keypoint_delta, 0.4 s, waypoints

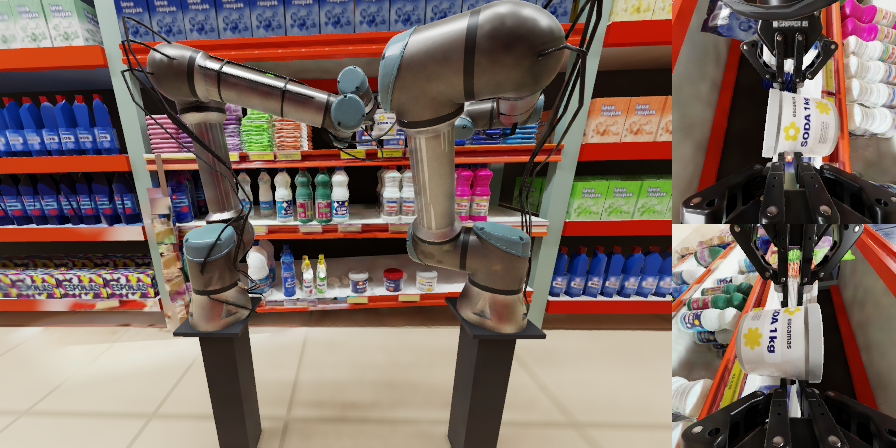R 250 -151 1023, -56 20 80, -7 -98 20, 16. L 138 -152 983, 30 16 94, 6 98 -19, 15. Camera 277, -1 25 97, 100 2 0

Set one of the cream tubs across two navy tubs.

R505422498503498503503507501 L515423497494507500492498503
